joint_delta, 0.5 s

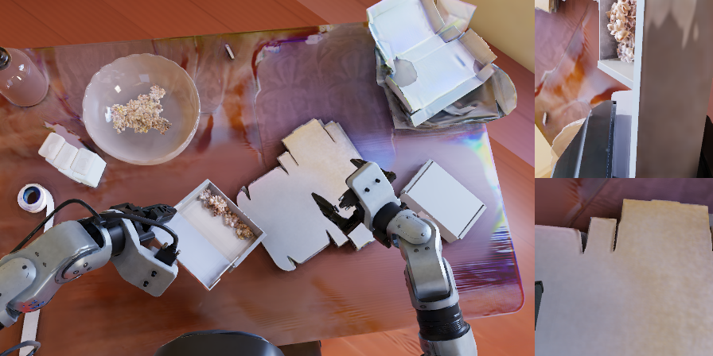R joints -22 -46 2 -13 28 41 37, 320 -156 98, 61 55 -57, 67 -74 0, 81. L joints -86 101 -77 -40 -12 -1 -41, 238 103 171, 33 -50 -80, -61 54 -58, 20. Camera 150 6 858, 22 -6 -97, 3 -100 7

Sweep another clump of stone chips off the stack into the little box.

R500500501500500500500501 L524621479560491427588496
